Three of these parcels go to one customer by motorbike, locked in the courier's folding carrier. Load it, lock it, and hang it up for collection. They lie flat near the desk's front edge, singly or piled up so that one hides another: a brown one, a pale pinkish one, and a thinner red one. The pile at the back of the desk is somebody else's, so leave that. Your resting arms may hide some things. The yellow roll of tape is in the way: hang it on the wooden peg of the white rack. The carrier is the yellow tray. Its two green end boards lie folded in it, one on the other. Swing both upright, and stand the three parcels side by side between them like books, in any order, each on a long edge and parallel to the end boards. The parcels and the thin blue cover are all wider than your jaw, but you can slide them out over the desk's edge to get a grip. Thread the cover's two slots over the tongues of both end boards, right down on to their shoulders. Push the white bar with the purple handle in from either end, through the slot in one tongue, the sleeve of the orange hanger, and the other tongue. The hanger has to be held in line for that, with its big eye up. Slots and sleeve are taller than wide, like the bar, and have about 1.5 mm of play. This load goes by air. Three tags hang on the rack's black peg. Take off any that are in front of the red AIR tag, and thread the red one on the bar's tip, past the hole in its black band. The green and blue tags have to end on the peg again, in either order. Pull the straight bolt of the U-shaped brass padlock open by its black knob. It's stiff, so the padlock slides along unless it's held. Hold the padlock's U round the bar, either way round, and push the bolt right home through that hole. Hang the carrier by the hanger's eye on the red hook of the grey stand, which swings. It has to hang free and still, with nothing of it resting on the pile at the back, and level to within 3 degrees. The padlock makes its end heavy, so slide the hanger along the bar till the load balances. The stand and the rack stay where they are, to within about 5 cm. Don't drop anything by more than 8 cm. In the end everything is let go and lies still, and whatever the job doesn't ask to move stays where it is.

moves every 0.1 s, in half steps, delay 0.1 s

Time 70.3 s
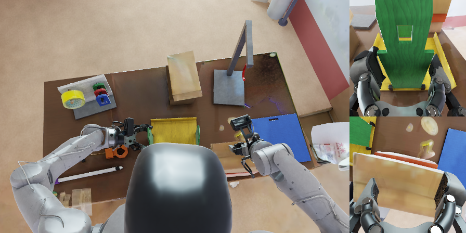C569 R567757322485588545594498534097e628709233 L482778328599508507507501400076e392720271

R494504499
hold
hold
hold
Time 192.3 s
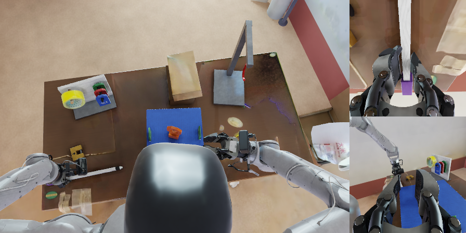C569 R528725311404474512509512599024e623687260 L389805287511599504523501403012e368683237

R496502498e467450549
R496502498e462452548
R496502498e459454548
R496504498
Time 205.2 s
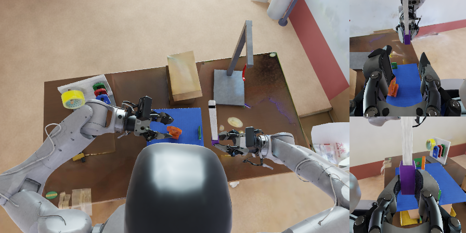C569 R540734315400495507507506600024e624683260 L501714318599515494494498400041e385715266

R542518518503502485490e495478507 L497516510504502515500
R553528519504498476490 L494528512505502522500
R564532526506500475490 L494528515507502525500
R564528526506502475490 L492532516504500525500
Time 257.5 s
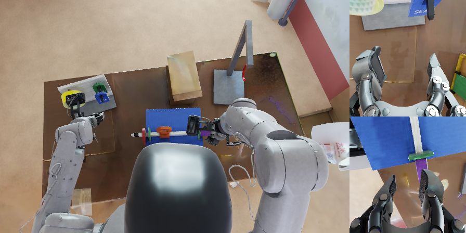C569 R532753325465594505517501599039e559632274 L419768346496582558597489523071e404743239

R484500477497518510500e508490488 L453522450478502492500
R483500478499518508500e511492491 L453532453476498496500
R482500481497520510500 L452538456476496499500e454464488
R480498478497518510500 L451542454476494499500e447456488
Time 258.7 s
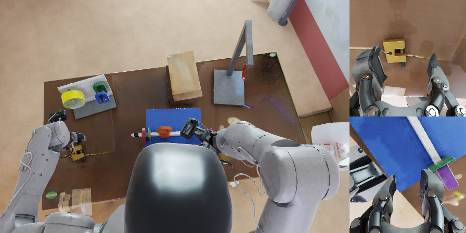C569 R522752316453586520553509584039e561629270 L397789323498599516593496535071e384726236

R484500487499510506500 L465528479485494507500
R477500487499516508500 L488508494
R464500487498528514500 Le482474506
R453500479495530517500 L497498502e478466507
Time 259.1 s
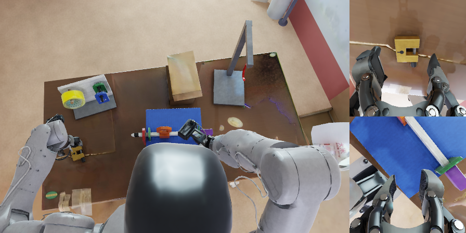C569 R518752315451583526562513578039e561628270 L393793320495599509593501538071e381722238

R450502479495530517500 L493498501
R446502484498530517500 L496500501
R445504485498530517500
R440504486497530515500 Le485472507
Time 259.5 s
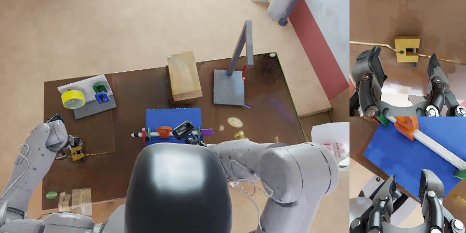C569 R509752313449578537577522561039e561630272 L393793320495599509593501538071e378718239

R439504487495528517500 L497498502e482466509
R439504487497526515500 L492498499
R443506489496526514500 L496500501
R440506489494522512500
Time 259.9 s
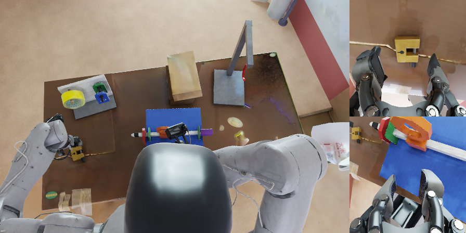C569 R498752312450573548585531542039e559634277 L393793320495599509593501538071e376714240

R441504493495522509500 Le491482505
R431504493492522509500 L497498502e489480506
R424506494491520507500e479544532 L493498501
R443504496494512505500e490536526 L496498501
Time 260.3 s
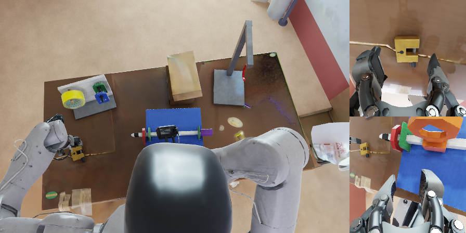C569 R486753312455572553589538524039e554640281 L393793320495599509593501538071e375712241

R441504496491508505500
R436506502487510500500
R430504502487508500500
R453502499493506501500e492532519 Le494484505
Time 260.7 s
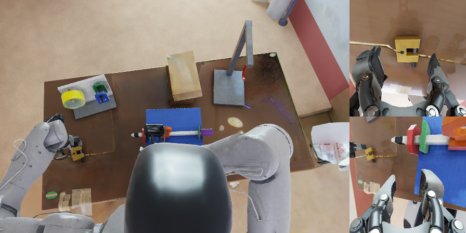C569 R474754312458575551590541514039e551646285 L392793320495599509593501538071e375711241

R463502499493504501500e501534520 Le494484505
R463504499491504502500
R464502503493504501500
R472504500494502499500
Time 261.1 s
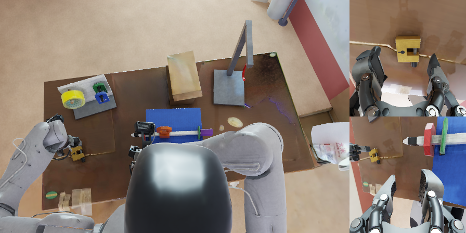C569 R467754313460578549591541509039e548651288 L392793320495599509593501538071e374710241

R477502500494500499500e504528515
R482502499e509530518
R482502499494502502500
R484502500
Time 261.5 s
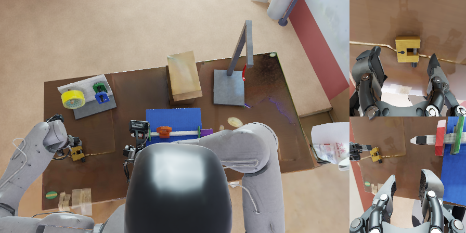C569 R462755313461580546591540507039e548655290 L392793320495599509593501538071e374709242

R484502500497502500500 Le495488504
R486502498496502498500e502524512 Le495488504
R492500499e506522511
R494500499
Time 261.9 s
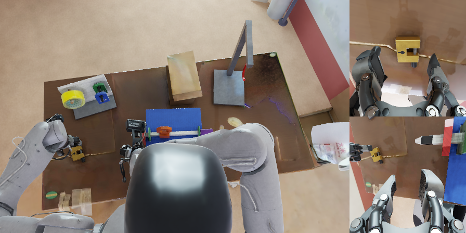C569 R460755313462581545592540505039e547658291 L392793320495599509593501538071e374708242

hold
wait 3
L501522502495500497500
L502540503489500493500
L505544503488500494500
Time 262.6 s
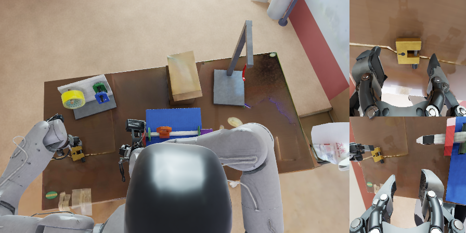C569 R459755313462581545591540505039e547659291 L392797320497600506593501538071e375710244

L504524505495500497500
L504518502
L501520502499500498500
L503522498e504502512
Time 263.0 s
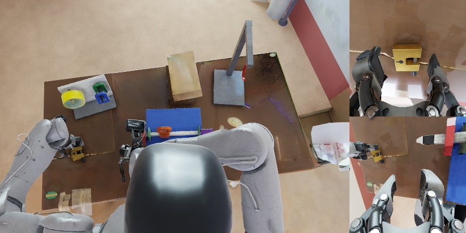C569 R459755313462581545591540505039e547659291 L392801321498600503593501538071e377714246

L503518500e502498512
L499512498497500500500
L500512500
L503514500
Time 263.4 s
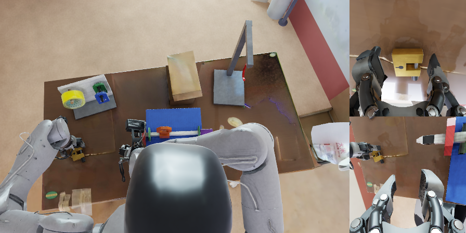C569 R459755313462581545591540505039e547659291 L392804321499600502592500538071e378715248

L503516500
L503512500
L503506500
hold
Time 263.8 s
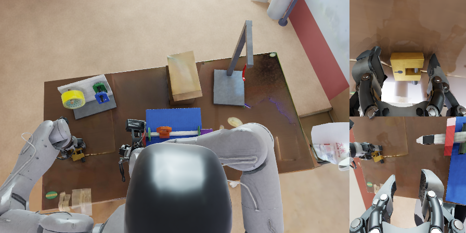C569 R459755313462581545591540505039e547659291 L392806321499600501592500538071e379716248

hold
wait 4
L500500500500500500460
L500500500500500500460
L503502498500500500460
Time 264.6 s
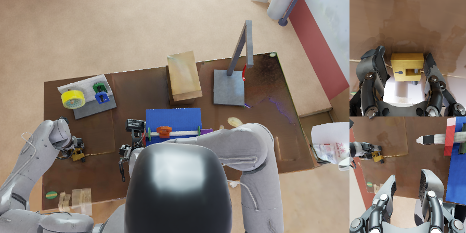C569 R459755313462581545591540505039e547659291 L392806321499600502592501538053e379716248

L505502496500500500460
L505502496500500500460
L502502496499500498460
L502502496
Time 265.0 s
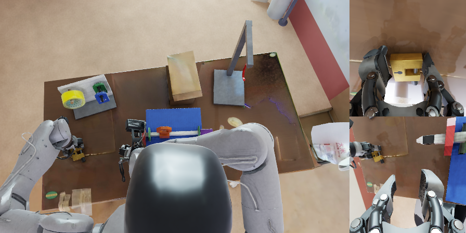C569 R459755313462581545591540505039e547659291 L392806321499600502592500538053e378716248

L502502496
L501502494
L501502494
L502502496
L502502496
L501502494
L501502494
L502502496
L502502496
L501502494
L501502494
L502502496
L502478496
L502454496
L507448502500506487490
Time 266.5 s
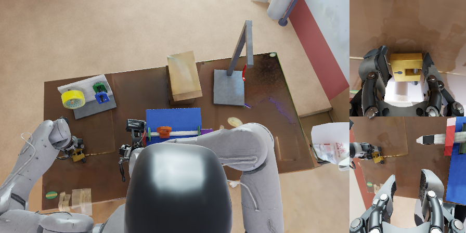C569 R459755313462581545591540505039e547659291 L393804320500600501592500538053e378715248

L517456505500510474490
L521476501498510471490
L520488502496510470490
L525494503498510466490e503498513
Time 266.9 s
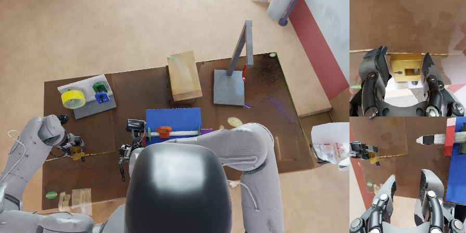C569 R459755313462581545591540505039e547659291 L398797320518598499594483531053e376712247

L526492507501510466490e502498516
L524490504501510469490
L532488505501508466490
L541486506504506466490
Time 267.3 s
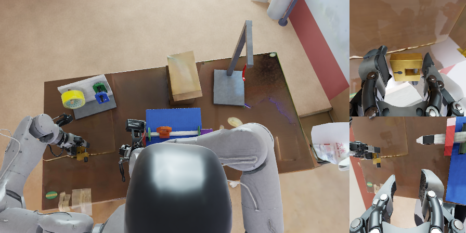C569 R459755313462581545591540505039e547659291 L404796320542591496589460523053e378713250

L542482508507504467490
L546478507510504464490e500498503
L549478504511502466490e497496500
L548474506509500470490
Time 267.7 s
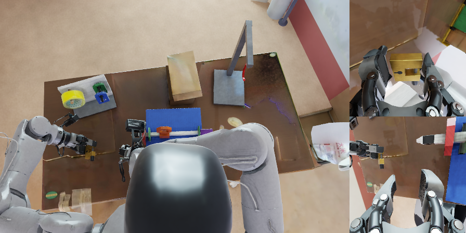C569 R459755313462581545591540505039e547659291 L414793321564577499576437516053e379716251

L554468511510500467490
L560464514511500466490
L562460517511500466490e508510507
L563456519510500464490e510510513
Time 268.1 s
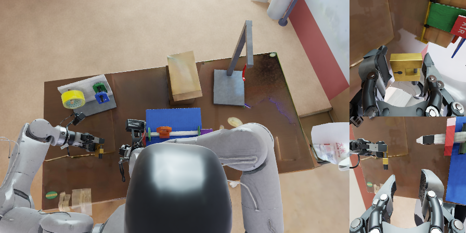C569 R459755313462581545591540505039e547659291 L428785324583556505555417509053e382720251

L563454524510500467490
L566450529511498466490
L569444532511498463490
L569444532510498464490
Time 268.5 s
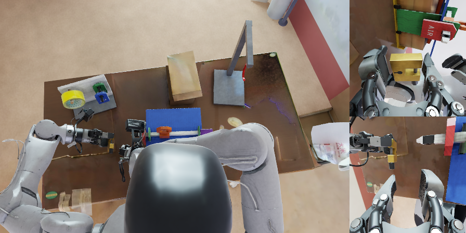C569 R459755313462581545591540505039e547659291 L440777328593536508536407504053e385723253

L569444532510498464490e525518526
L539464520507500479490e512504518
L511490507
L498496504
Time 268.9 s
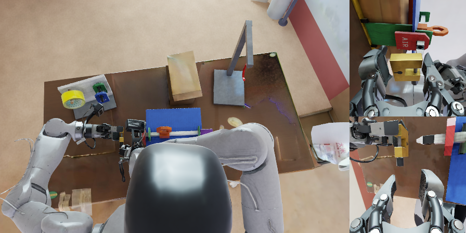C569 R459755313462581545591540505039e547659291 L450770332598518510518402500053e389727256

L500494503
L500494503
L500494503
L500494503
L500494503
L500494503
L498496501
L498496501
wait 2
R497514502 L513496500
R494528505 L527494499502502499490
R496524501 L519498495
